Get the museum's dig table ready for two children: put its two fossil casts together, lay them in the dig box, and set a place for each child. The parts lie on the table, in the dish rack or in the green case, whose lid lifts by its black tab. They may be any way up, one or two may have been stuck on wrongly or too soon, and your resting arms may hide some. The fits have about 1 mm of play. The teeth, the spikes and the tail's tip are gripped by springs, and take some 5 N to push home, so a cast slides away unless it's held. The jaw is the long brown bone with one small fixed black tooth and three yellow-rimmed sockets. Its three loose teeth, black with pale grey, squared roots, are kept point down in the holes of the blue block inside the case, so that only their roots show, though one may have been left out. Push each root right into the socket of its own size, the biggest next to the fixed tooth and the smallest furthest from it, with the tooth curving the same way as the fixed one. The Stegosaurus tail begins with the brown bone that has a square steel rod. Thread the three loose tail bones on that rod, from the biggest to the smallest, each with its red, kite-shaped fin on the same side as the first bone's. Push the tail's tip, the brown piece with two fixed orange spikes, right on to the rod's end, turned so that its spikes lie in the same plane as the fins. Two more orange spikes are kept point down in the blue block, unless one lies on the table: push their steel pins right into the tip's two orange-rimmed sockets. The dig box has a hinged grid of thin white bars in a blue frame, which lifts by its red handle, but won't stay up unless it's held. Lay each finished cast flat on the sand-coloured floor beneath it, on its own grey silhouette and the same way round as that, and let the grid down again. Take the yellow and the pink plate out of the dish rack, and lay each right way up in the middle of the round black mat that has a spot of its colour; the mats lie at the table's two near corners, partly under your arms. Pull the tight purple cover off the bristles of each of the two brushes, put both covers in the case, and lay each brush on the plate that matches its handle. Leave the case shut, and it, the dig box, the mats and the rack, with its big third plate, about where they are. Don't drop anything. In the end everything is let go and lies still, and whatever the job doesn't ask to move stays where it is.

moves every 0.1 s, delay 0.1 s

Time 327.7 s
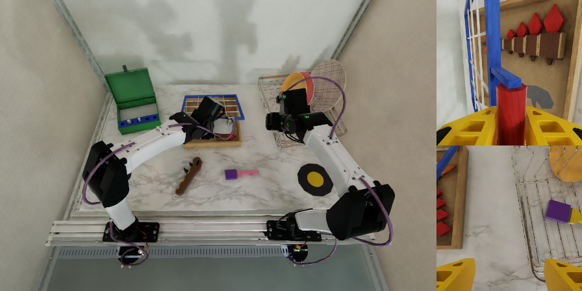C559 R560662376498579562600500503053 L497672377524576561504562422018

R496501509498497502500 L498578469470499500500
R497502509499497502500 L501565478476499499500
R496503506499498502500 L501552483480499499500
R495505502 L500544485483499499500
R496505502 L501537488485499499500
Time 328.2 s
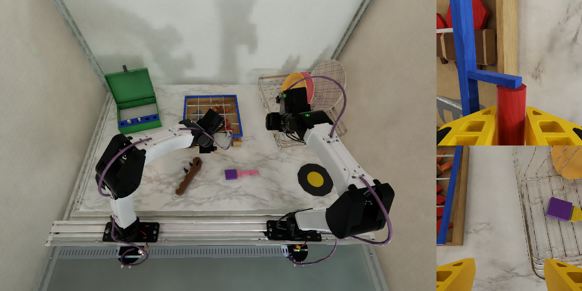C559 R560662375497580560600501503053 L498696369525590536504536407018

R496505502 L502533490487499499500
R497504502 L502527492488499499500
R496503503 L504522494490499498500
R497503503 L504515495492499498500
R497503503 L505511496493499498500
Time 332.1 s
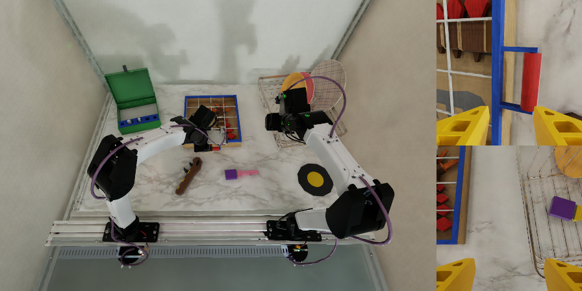C559 R559662375496580560600502504053 L491690368530588536511534407034

R499503503 L429505508509463482500
R499502503 L433500515513461479500
R499502503 L436492520517461477500
R499502503 L437487522518461476500
R500502503 L436487521519461476500
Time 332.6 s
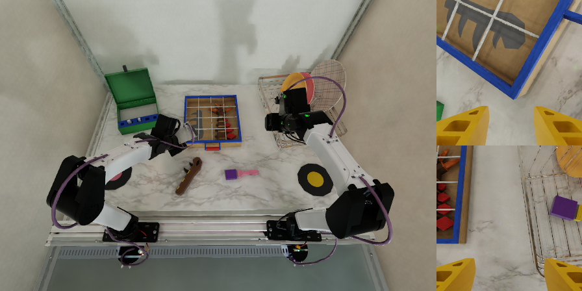C559 R559662375495580559600502505053 L459690373526574562560538429034

R500502503 L435488520519461475500
R500502503 L434493518517461476500
R500502503 L434497518516461476500
R500501504 L433495517517462475500
R500501504 L433495516518462475500
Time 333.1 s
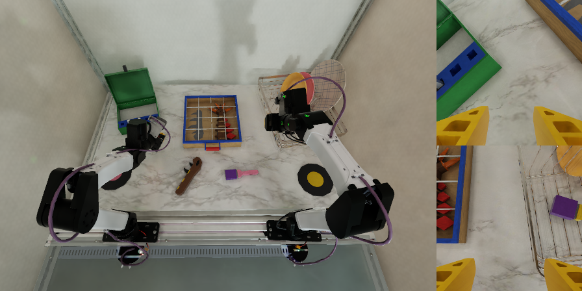C559 R559663375495580559600502505053 L434688381509557582590531468034

R500501504 L432490518520462475496
R500500504 L432484521522462474500
R500500504 L440491522520467477500
R500500504 L448499522517471479500
R500500504 L470506523513483485500
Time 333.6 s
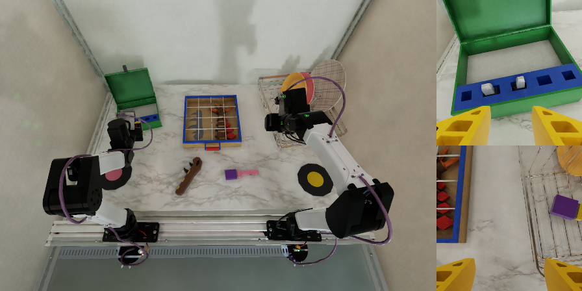C559 R559663375495581559600502505053 L408686390483539590598510515032

R500500504 L486509522510492489500
R500500504 L496507516507496492500
R500499503 L499505510505498494500
R500498502 L500502504504498495500
R500498502 L500502501503498496500
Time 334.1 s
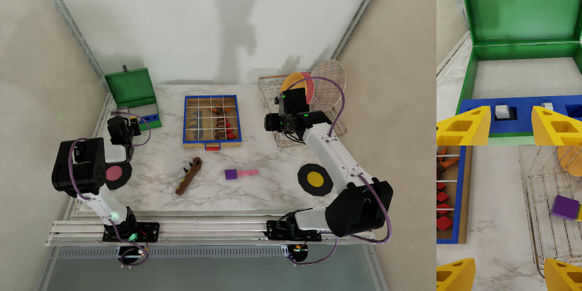C559 R559663375495581559600502505053 L401689398477534591597502524032

R500498501 L501504499502498495500
R500498501 L502504498502498494500
R500498501 L499509495499497496500
L497514493496496497500
R500498501 L497514493496496497500
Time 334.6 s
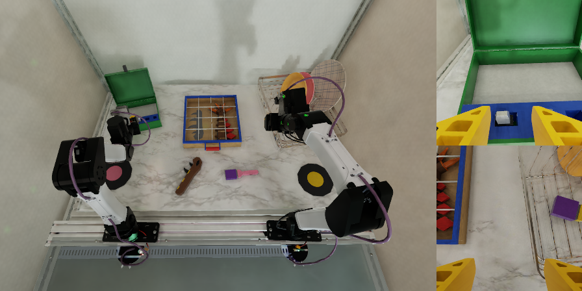C559 R559663375495580559600502505053 L401688398476533592597501524032

L499514493496496497500
L499514493496496497500
L499514493496496497500
L499514493496497497500
L500514493496497497500
L500514493496497497500
L500514493496497497500
L500514493496497497500
L499514493496497497500
L500513493496497497500
L500513494496497497500
L501513494496498497500
L501512494497498497500
L501512494497498497500
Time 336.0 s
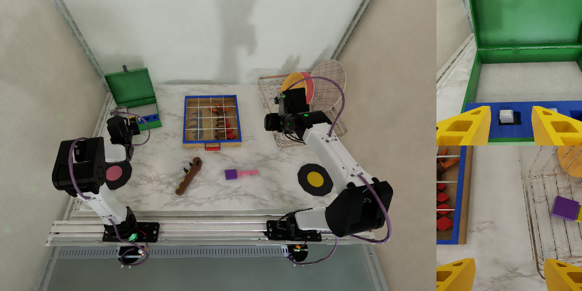C559 R559663376495580559600502505053 L400689398475533591597502526032

L501512494497498497500
L501512494497498497500
L501512494497498497500
L501512494497498497500
L501511494497499497500
L501510495497499498500
L501508495
L501507496
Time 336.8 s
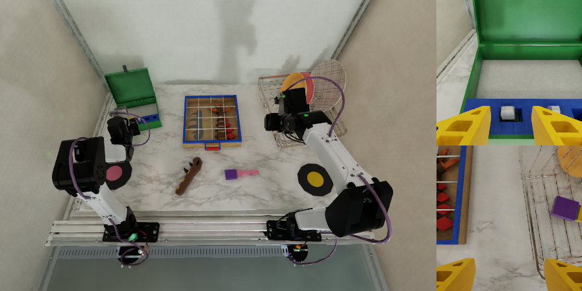C559 R559663376495580559600502505053 L400690398474534590596500528031

L501507496
L501507496
L501506496
L501506496
L501506496
L501506496
L501506496
L501506496
L501505497
L501503498
hold
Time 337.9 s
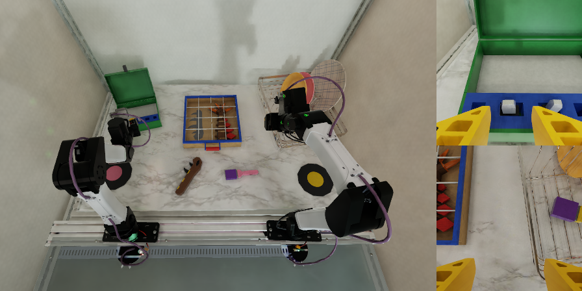C559 R559663376495580560600502505053 L400691397474536590596500528031

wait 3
L502503508502502500500
L503505516504503499500
L502506520504503499500
L500496524507503500500
L499487527509503500500
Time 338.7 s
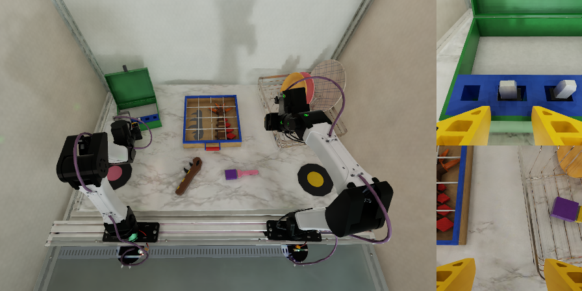C559 R559663376495580560600502505053 L400699397474541588596500528031

L499491525508503500500
L501491519507503499500
L502491514506503498500
L502491510505503499500
L503492509504503499500
